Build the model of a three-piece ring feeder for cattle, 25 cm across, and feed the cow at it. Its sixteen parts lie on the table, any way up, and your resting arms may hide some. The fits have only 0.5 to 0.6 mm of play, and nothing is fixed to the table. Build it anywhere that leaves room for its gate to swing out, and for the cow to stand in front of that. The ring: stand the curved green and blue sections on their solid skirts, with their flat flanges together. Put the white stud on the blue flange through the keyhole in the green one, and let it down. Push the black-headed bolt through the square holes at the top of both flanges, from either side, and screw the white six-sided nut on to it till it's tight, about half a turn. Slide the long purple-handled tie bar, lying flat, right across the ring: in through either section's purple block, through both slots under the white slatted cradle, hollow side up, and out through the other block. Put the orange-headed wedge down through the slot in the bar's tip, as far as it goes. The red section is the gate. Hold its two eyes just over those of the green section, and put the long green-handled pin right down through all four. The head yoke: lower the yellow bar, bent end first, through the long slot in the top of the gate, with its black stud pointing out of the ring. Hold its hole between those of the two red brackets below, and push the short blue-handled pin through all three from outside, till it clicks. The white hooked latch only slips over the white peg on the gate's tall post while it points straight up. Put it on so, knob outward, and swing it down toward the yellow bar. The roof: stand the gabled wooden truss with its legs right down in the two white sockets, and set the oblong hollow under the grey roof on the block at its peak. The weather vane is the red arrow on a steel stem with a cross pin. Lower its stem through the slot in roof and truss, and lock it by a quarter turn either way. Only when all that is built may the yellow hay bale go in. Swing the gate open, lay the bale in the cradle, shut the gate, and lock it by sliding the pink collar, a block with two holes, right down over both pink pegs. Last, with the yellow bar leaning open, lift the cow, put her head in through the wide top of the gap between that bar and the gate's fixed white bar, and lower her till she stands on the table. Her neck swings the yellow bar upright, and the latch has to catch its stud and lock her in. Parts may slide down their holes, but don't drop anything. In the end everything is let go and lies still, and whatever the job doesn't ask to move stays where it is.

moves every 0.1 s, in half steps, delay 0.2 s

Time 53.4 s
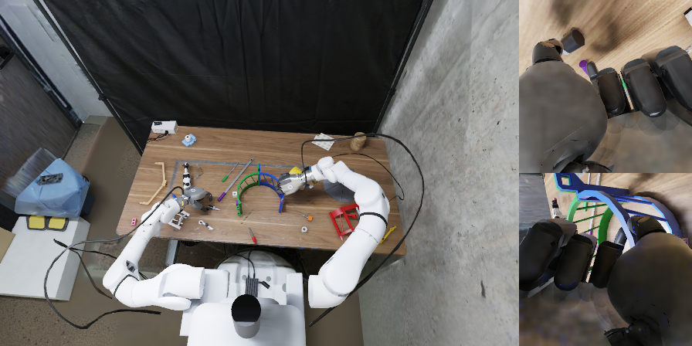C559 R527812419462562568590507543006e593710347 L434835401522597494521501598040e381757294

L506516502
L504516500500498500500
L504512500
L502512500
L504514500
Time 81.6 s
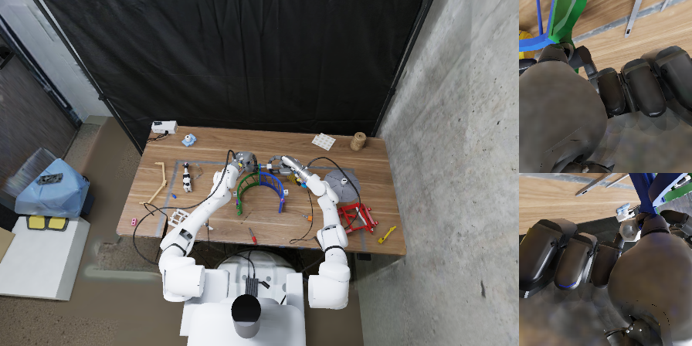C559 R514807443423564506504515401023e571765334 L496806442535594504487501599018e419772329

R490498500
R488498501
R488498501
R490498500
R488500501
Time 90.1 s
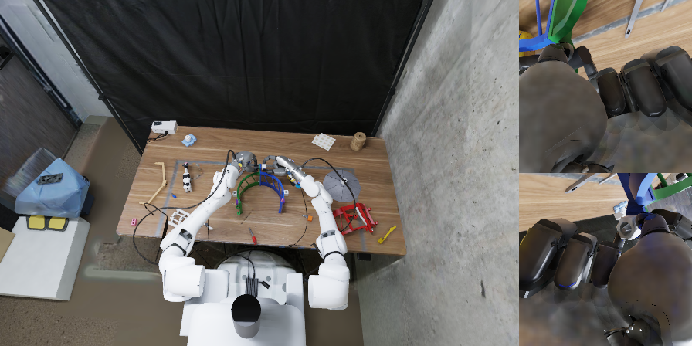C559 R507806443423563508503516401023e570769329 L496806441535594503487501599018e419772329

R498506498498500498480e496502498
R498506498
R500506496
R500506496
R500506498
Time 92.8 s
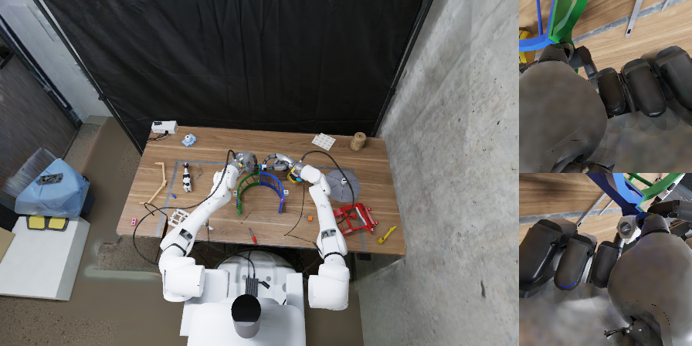C559 R508806443424561477503468405023e570768330 L496806441535594504488501599018e419772329

R496502496462498498490 L496502502
R496502496462500498490 L496502502
R496502496462500500490 L496500502
R496502496462498500490 L496500502
R496502496462498500490 L496500502
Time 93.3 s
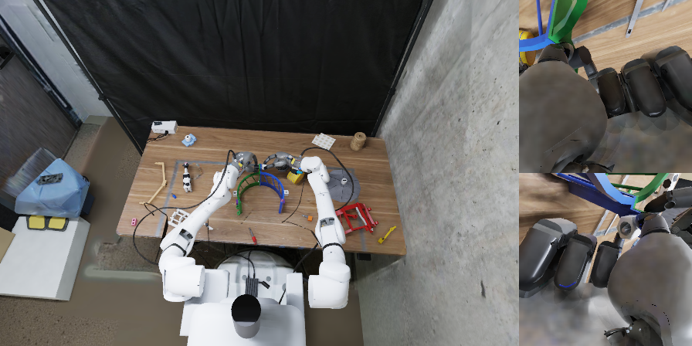C559 R508806443424551460502440420023e567758340 L496806441535594503488501599018e419772329

R496502496462498498490 L496500502
R496502496476498499490 L496500502
R498500496490500498490 L496500502
R498502494e500504498 L496500502
R498502494 L496500502
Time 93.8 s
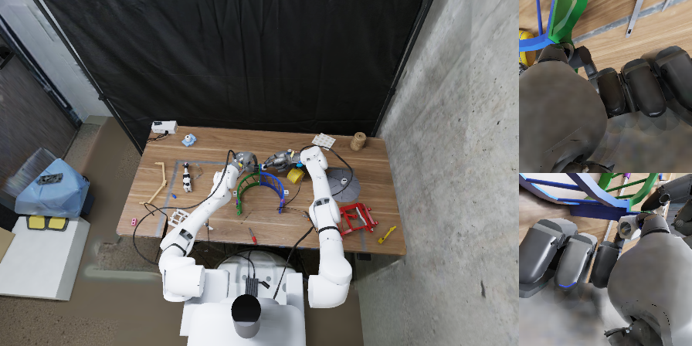C559 R507806443424541449502423436023e561743351 L496806441535594503488501599018e419772329

R498502496 L496500502
R498502496 L496500504
R498502496 L496500504
R498502496 L496500502
R498502496 L496500502
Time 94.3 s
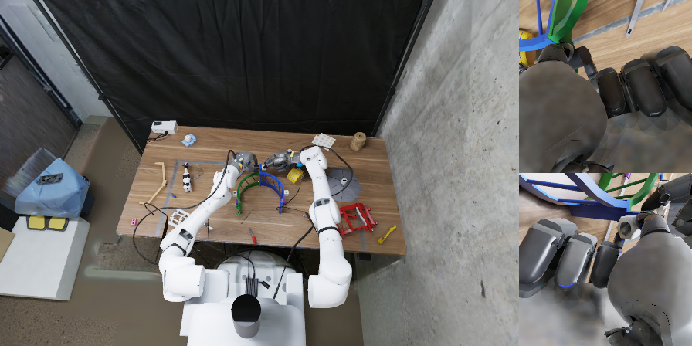C559 R507806443424541449502423436023e561744351 L496806441535594503488501599018e419772329

R498502496 L496500502
R498502496 L496500502
R498502496 L496500502
R498502496 L496500502
R498502496498498500520 L496500502
R498502496498498500520 L496500502
R498502496498500500516e502506498 L496500502
R496488508e506508496
R498490508
R500494504
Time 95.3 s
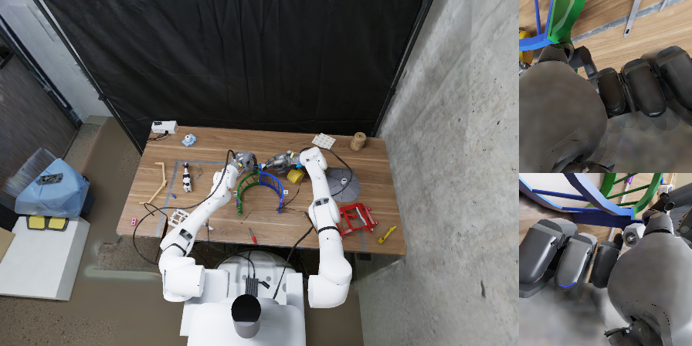C559 R507807441425540448502422438038e561744351 L496806442535594504487501599018e418772329

R500494504
R502494502516502501500
R504496500532502503500
R504506490536500502500
R499510488534500500500
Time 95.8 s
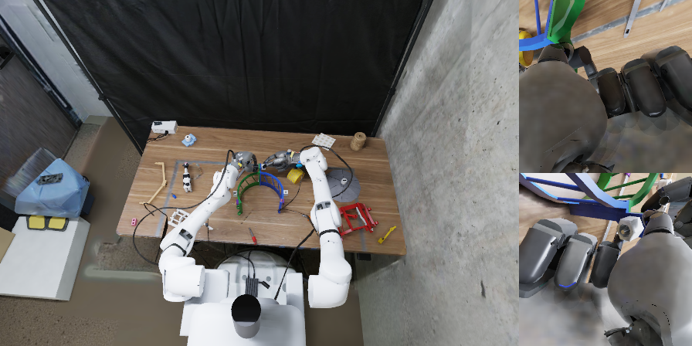C559 R508805443424546454501430429038e564751346 L496806442535594504487501599018e418772329

R498504492536500500500
R500504492536498500500
R502508492536498500500
R502508494536500500500
R500508492534500502500
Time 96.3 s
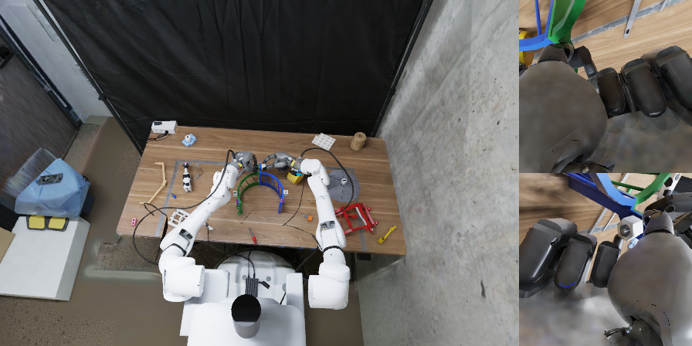C559 R507806442424558470502457410038e570766333 L496806442535594504487501599018e418772329

R500506492534500502500
R502508494534500500500
R504510494534500500500
R502510494534500500500
R500512494532500501500
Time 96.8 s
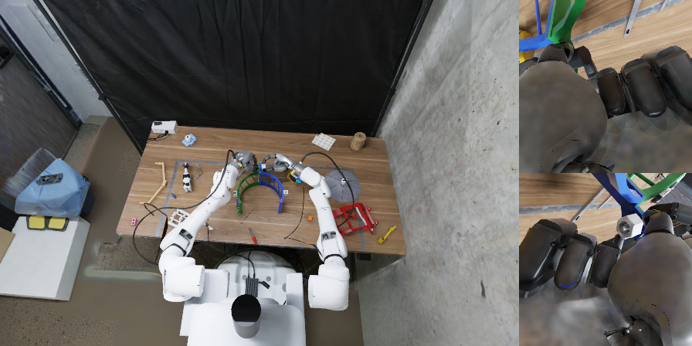C559 R507805443423564491502489401038e571771326 L496806442535594504487501599018e418772329

R500512492532500501500
R500510494534500498500
R498504496518498499460
R496504498504498500460
R496504498500498500481 L496502504
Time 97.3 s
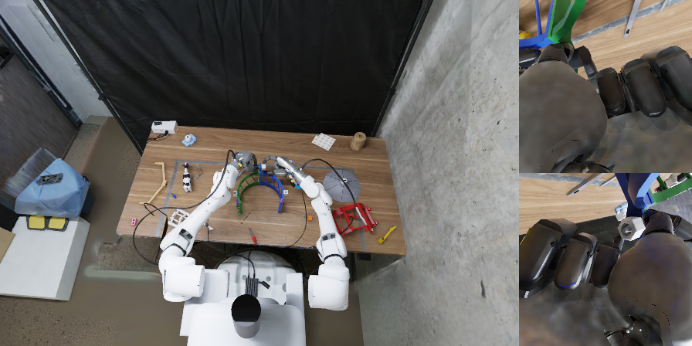C559 R508806442423563509502516401022e570771327 L496806441535594503488501599018e418772329

R496502498500500500481 L498502502
R498502498498500500481
R498502496
R498502496
R498502496
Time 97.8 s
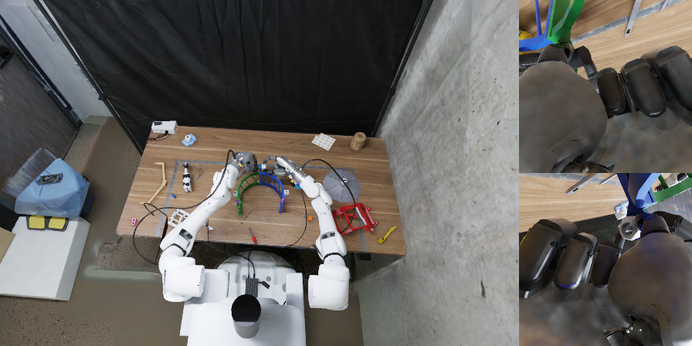C559 R508806442423563509502516401022e570770328 L496806442535594504487501599018e418772329

R498502496
R498502496
R498502498
hold
hold
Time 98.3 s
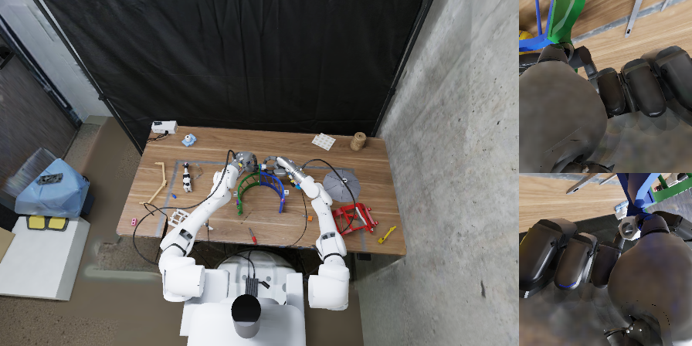C559 R508806442423563509502516401022e570771327 L496806441535594504487501599018e419772329

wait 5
R498502498486498499490
R498502498470498497490
R500502496464500498490
R500502496464502500490
R500502496464500500490
R500502496464500500490
R498502496464500500490
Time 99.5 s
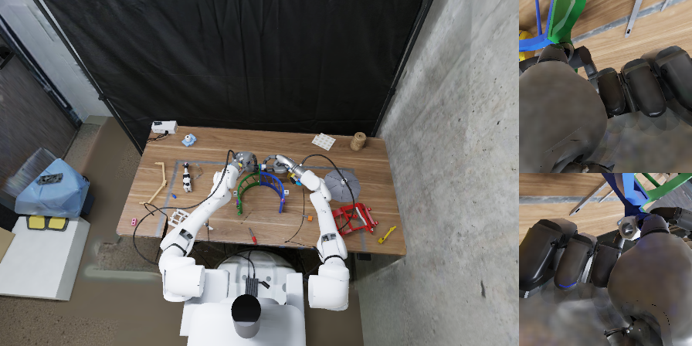C559 R508806442423563490502486401022e571771326 L496806441535594504487501599018e419772329

R498502496464500500490
R498502496462498500490
R498502496462498498490
R498502496462498498490 L496500502
R498502496462500500490 L496500502
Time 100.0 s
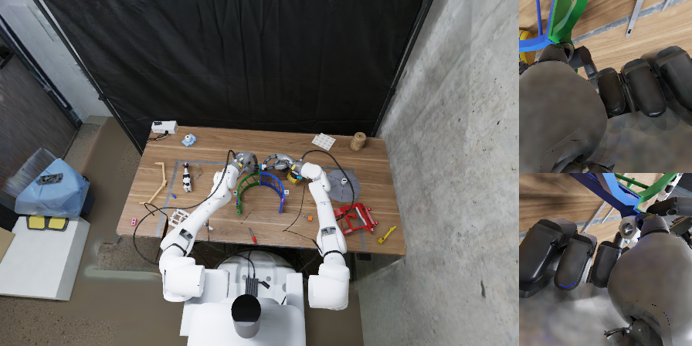C559 R508806442424557471502456410022e570766332 L496806441535594504488501599018e419772329

R498502496462500500490 L496500502
R496502496460500500490 L494500502
R496502494460498500490 L494500502
R498502494460498500490 L494500502
R498502494476500499490 L494500502
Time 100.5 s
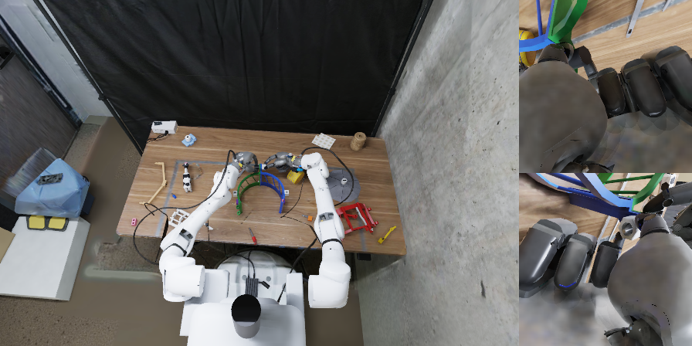C559 R508806442424546454501430429022e566756342 L497806441535593503488501599018e419772329

R498502494490500500490 L494500502
R496504494 L494500502
R498504494 L494500502
R498502494 L494500502
R498502494 L494500502
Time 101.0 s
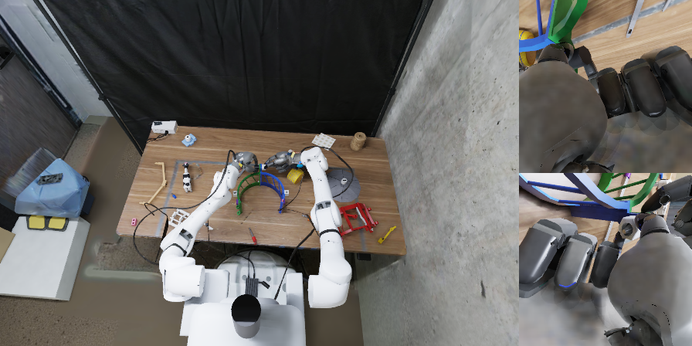C559 R508806442424541450501424436022e563747349 L497806441535594503488501599018e419772329

R498502494 L494500502
R498504494 L494500502
R498504494 L494500502
R498502494 L494500502
R498502494 L494500502
R498504494 L494500502
R498504494 L494500502
R498504494 L494500502
R498502494498500500521 L494500502
R498504494498500500521 L494500502
R498504494498500500516 L494500502
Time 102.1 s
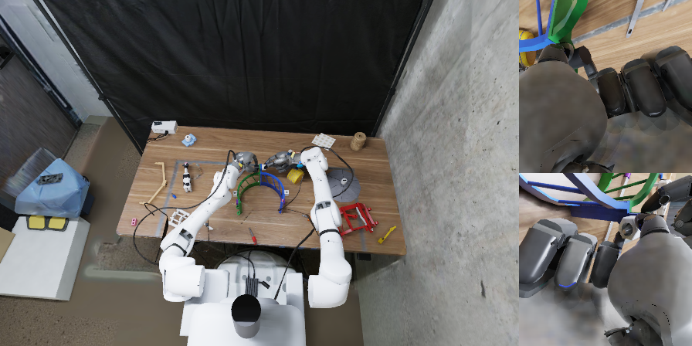C559 R508806442424541450501423436022e563747349 L497806441535594503488501599018e419772329

R500500504
R502496506
R502498504
R502500504
R502500502514500501500
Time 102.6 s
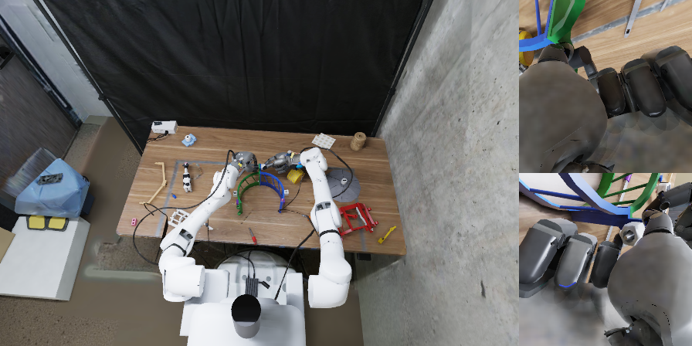C559 R507806441424540449502423436037e564750347 L496806442535594504487501599018e419772329

R502498502530500501500
R502502498536500500500
R502506494536500500500
R500504494536500500500
R502504494536500500500
